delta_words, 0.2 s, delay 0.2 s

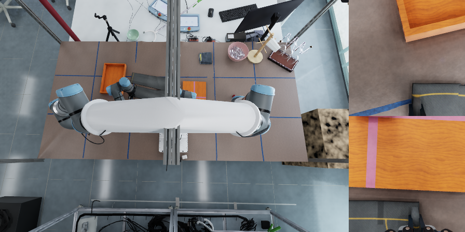R 3 1559 489, 0 100 0, 1 0 -100, 12. L -409 1559 573, 0 100 0, 28 0 96, 12. Camera 1576, -1 97 23, 100 1 0

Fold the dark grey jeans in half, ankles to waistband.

R up 3 close 12 L left 1 up 4 near 2 tipaway 0 close 12
